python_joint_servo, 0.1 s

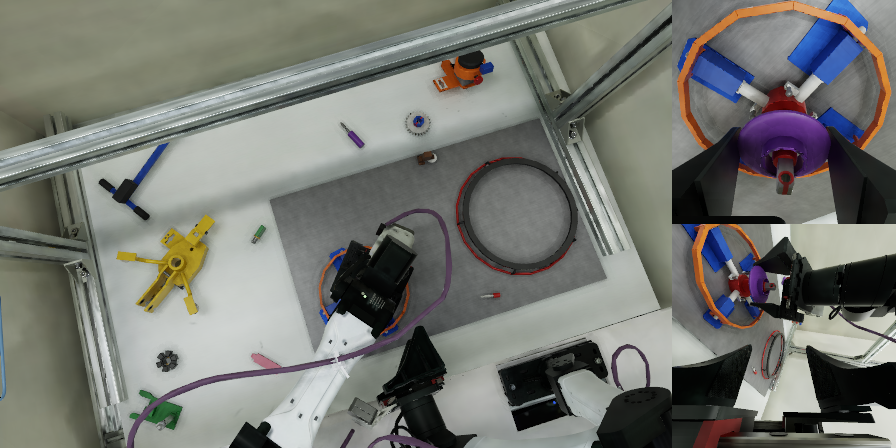R joints 93 97 55 -42 73 2, 146 -44 138, 95 8 -29, 29 -9 95, 86. L joints -51 112 84 -45 -3 -9, 258 3 66, 24 -19 -95, 65 76 1, 69. Camera 233 70 956, 18 -5 -98, -28 -96 0
right.servo_j([1.629, 1.698, 0.956, -0.730, 1.269, 0.027])
right.gripper.move(0.086)
left.servo_j([-0.882, 1.953, 1.458, -0.790, -0.051, -0.161])
left.gripper.move(0.069)

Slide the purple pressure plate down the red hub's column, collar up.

left.servo_j([-0.873, 1.974, 1.458, -0.788, -0.041, -0.157])
left.gripper.move(0.028)
